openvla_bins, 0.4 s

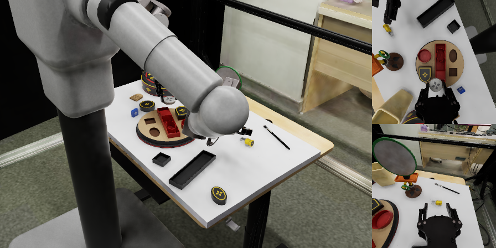R 172 13 1248, 54 7 84, 78 32 -53, 60. L -60 -95 1397, 10 96 25, -95 16 -25, 44. Camera 783, 0 -83 -55

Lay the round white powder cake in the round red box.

128 128 128 128 128 128 221 151 145 107 128 130 129 0
